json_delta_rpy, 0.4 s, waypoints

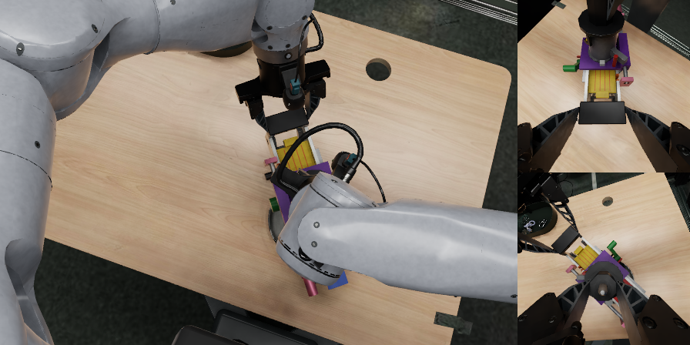R 312 7 174, 40 5 -92, -19 -97 -14, 32. L 422 91 133, -26 -22 -94, -60 80 -2, 68. Camera 93 23 937, 27 9 -96, 33 -95 0

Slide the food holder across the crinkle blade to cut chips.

{"right": {"position": {"x": -26.6, "y": -20.7, "z": -7.6}, "rotation": {"roll": -0.8, "pitch": 0.7, "yaw": 0.4}, "grip": 0.00}, "left": {"position": {"x": 1.5, "y": 4.2, "z": -2.0}, "rotation": {"roll": 0.6, "pitch": 0.0, "yaw": 0.4}, "grip": 0.35}}
